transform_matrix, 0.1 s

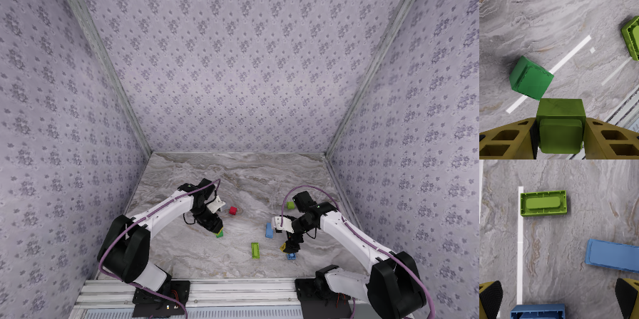R 169 -156 94, -5 53 -84, 100 0 -6, 81. L 205 113 96, -17 -40 -90, -55 -72 42, 31. Camera -119 37 875, 68 -3 -73, -2 -100 3
right matrix: 0.035 0.998 -0.049 0.169 0.846 -0.003 0.533 -0.156 0.532 -0.060 -0.845 0.094; gripper: 0.081
left matrix: 0.818 -0.550 -0.166 0.205 -0.566 -0.722 -0.399 0.113 0.100 0.420 -0.902 0.096; gripper: 0.031

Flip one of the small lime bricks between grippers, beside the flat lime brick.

right matrix: -0.007 0.999 -0.042 0.187 0.676 0.035 0.736 -0.121 0.737 -0.023 -0.676 0.122; gripper: 0.082
left matrix: 0.883 -0.435 -0.178 0.210 -0.439 -0.628 -0.643 0.082 0.168 0.645 -0.745 0.132; gripper: 0.020
